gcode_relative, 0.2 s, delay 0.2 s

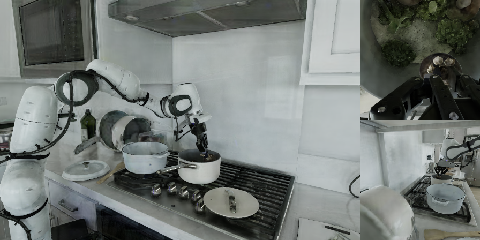R 703 -62 156, 25 -13 -96, 75 65 10, 14. Camera 72 -816 489, 53 83 -17, 84 -54 0

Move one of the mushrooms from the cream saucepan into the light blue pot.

G91 G1 X-5.7 Y4.5 Z33.1 A2.4 B3.2 C1.7 S14.3
